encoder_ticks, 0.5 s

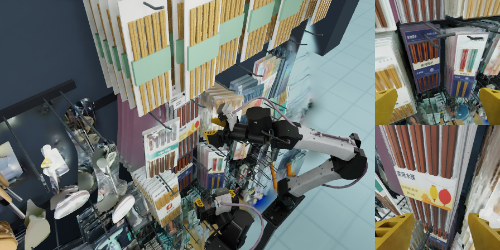R joints 39 58 68 -25 17 3, 292 -51 1192, 90 37 -25, 38 -92 3, 60. L joints -84 32 16 -5 -58 -17, 165 47 1002, 90 -40 -18, -40 -92 0, 94. Camera -123 422 1876, 51 -45 -73, -66 -75 0
2492,2712,2826,1763,2240,2077,60,1096,2411,2234,1996,1391,1850,94

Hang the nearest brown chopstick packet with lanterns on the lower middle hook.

2439,2810,2889,1796,2168,2073,59,1096,2411,2234,1996,1391,1850,94
